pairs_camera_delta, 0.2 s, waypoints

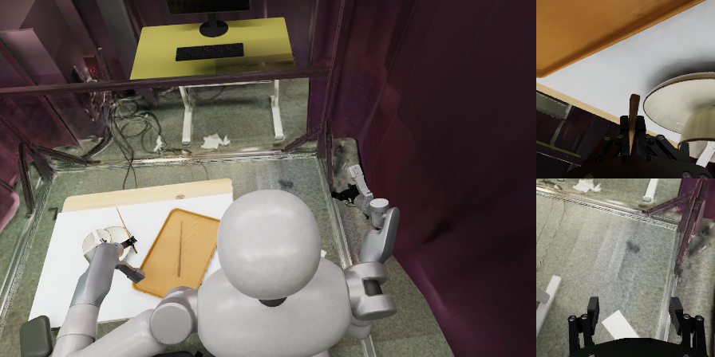R 300 44 1272, -29 -29 91, 93 -32 19, 69. L -540 253 1234, -5 0 100, -80 59 -4, 6. Camera 1260, -2 -54 -84

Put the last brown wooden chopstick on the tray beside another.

L: position x=+34 y=+17 z=+2 rotation rx=-1.3 ry=+2.1 rz=+7.1 grip=-6
